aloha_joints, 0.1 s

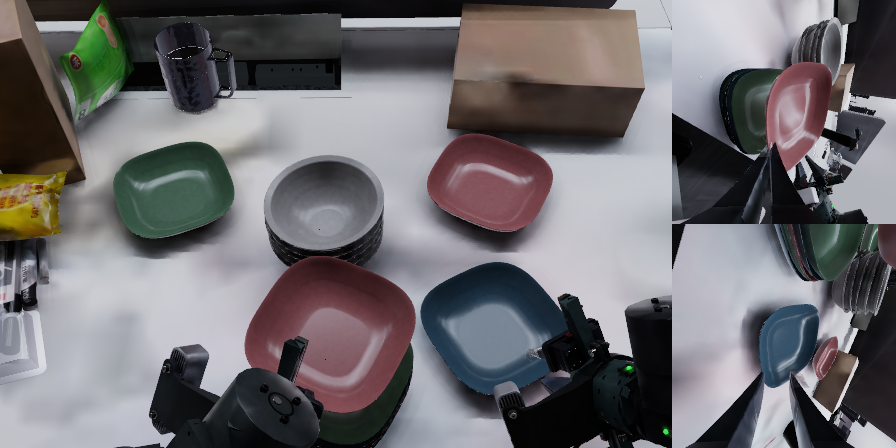R joints 13 69 29 -8 -9 -99, 300 -204 72, 59 31 -75, 67 33 67, 30. L joints -59 80 45 -10 -23 -108, 252 30 121, 66 -34 -67, 58 -33 74, 3. Camera 7 0 708, 60 0 -80, -3 -100 -2
[-1.031, 1.401, 0.783, -0.181, -0.405, -1.890, 0.04, 0.231, 1.204, 0.507, -0.146, -0.154, -1.735, 0.34]

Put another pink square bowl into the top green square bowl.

[-1.032, 1.402, 0.781, -0.182, -0.425, -1.888, 0.00, 0.231, 1.204, 0.510, -0.140, -0.137, -1.734, 0.34]
